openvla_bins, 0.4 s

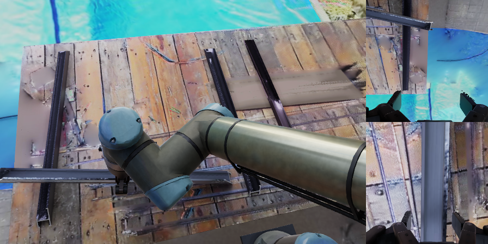R -165 147 713, -19 45 87, 5 89 -45, 64. L -427 -44 374, -21 -1 98, -97 13 -21, 87. Camera 766, 11 -45 -89

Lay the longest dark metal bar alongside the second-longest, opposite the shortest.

128 128 130 128 128 128 61 128 128 128 128 128 128 254
